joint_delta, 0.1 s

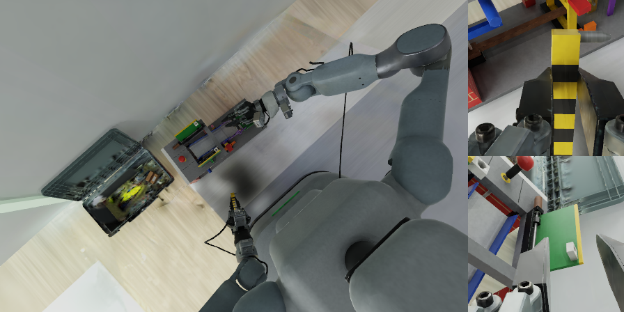R joints 9 33 -88 96 -1 28 15, 447 -33 351, 33 91 -26, 59 1 81, 30. L joints 50 -12 72 -133 -30 -9 -52, 213 145 277, 71 -37 -60, -52 -85 -9, 14. Camera 294 68 1283, 4 -4 -100, -68 -74 0

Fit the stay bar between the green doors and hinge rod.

R463477506499425526558501 L494500501504535501516486
